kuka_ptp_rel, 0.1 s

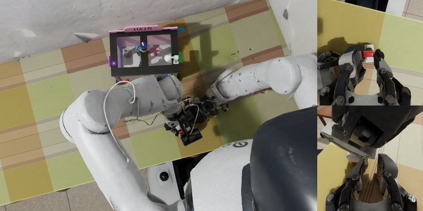R joints -9 -93 -76 -68 -22 -12 -60, 223 88 29, -36 90 -26, 93 37 0, 23. L joints -10 -72 49 -98 91 -39 31, 189 99 66, -55 -13 -82, -23 97 1, 19. Camera 209 171 1185, 8 -1 -100, -25 -97 -1

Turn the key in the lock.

R: GRIP(21.8)
L: PTP_REL {A1 -0.04, A2 0.03, A3 0.02, A4 -0.07, A5 -0.01, A6 0.01, A7 0.04}
L: GRIP(0.0)
